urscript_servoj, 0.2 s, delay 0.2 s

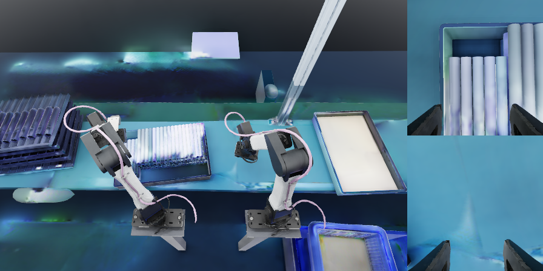R joints 18 105 44 -14 4 31, 312 -142 145, 27 2 -96, -22 -97 -8, 39. L joints 37 115 67 -17 15 27, 377 463 190, 48 4 -88, 12 -99 1, 50. Camera -185 26 1155, 51 2 -86, 2 -100 -2
servoj([0.3073, 1.8363, 0.7760, -0.2514, 0.0661, 0.5348]) # right
rq_move(143) # right
servoj([0.6503, 2.0051, 1.1765, -0.3054, 0.2569, 0.4699]) # left
rq_move(112) # left

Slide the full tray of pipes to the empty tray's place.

servoj([0.5209, 1.9636, 0.9562, -0.3725, 0.0522, 0.5801]) # right
rq_move(139) # right
servoj([0.6814, 2.1458, 1.2642, -0.2303, 0.2855, 0.4986]) # left
rq_move(127) # left
